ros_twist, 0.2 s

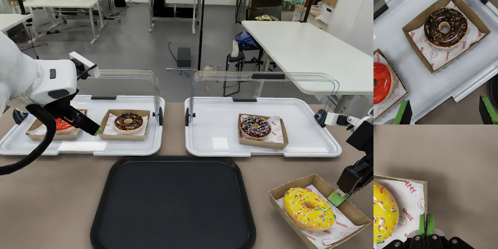R 303 -349 65, -18 40 -90, 37 -82 -44, 4. L 486 229 114, 49 -19 -85, -53 -84 -12, 83. Camera 26 -10 482, 78 -3 -62, -2 -100 3

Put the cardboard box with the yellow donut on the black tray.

right_twist: {linear: {x: 0.038, y: 0.135, z: -0.001}, angular: {x: 0.00, y: 0.00, z: 0.00}}
right_gripper: {position: 0.005}
left_twist: {linear: {x: 0.000, y: 0.000, z: 0.000}, angular: {x: 0.00, y: 0.00, z: 0.00}}
left_gripper: {position: 0.083}
